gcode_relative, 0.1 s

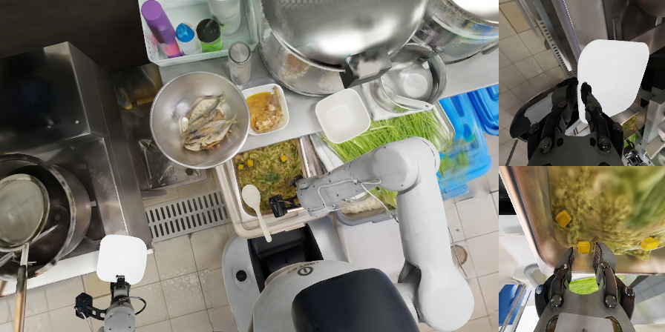R 281 -102 -94, 10 5 -99, 99 8 10, 36. L 183 536 -1, 46 16 -87, 84 -39 37, 4. Camera 344 61 1222, 5 -2 -100, -31 -95 0

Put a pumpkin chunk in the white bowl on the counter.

T1 G91 G1 X1.0 Y0.2 Z-4.2 A-0.1 B-0.1 C0.1 S36.5
T2 G91 G1 X0.0 Y0.0 Z0.0 A0.0 B0.0 C0.0 S0.0
